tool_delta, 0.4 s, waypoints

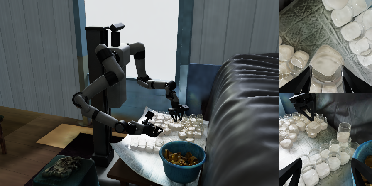R 109 745 1411, 74 27 62, 64 0 -77, 74. L 269 791 1617, 17 96 -23, -80 -1 -60, 44. Base. Camera 978, 0 34 94, 100 0 0

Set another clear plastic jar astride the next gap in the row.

R500500500500500500499 L533526515500500506494 B500500499
